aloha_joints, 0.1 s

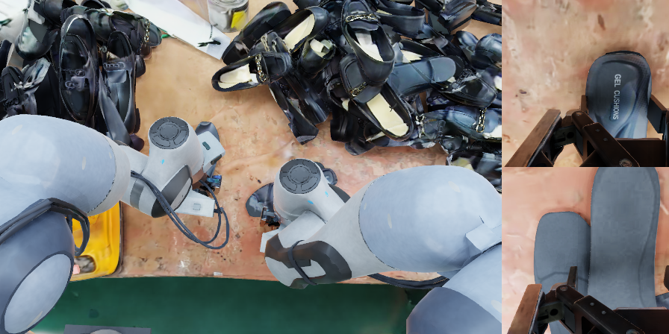R joints 30 6 1 -159 -10 163 47, 316 -107 16, -1 -5 -100, 11 99 -5, 88. L joints -24 12 1 -151 2 166 -20, 407 134 21, 5 -1 -100, 8 100 0, 61. Camera 69 -18 952, 40 2 -92, 4 -100 0
[-0.422, 0.204, 0.022, -2.632, 0.038, 2.901, -0.356, 0.70, 0.520, 0.108, 0.024, -2.773, -0.170, 2.851, 0.826, 1.00]

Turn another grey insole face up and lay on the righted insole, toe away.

[-0.423, 0.194, 0.023, -2.635, 0.039, 2.896, -0.358, 0.45, 0.521, 0.150, 0.016, -2.754, -0.186, 2.876, 0.837, 1.00]
